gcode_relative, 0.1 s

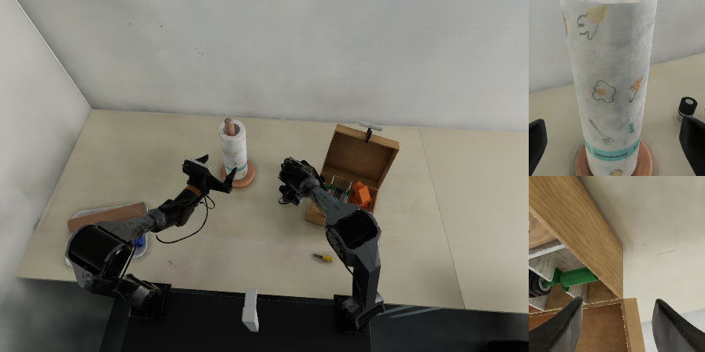R 410 -180 115, 42 -39 -82, 69 72 1, 50. L 387 127 194, 88 -38 -29, -39 -92 0, 99. Camera -97 -41 1021, 48 2 -88, 6 -100 1

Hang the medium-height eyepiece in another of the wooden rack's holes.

T1 G91 G1 X9.2 Y11.1 Z-3.3 A0.0 B-0.1 C1.5 S51.1
T2 G91 G1 X0.0 Y0.0 Z0.0 A0.0 B0.0 C0.0 S99.4
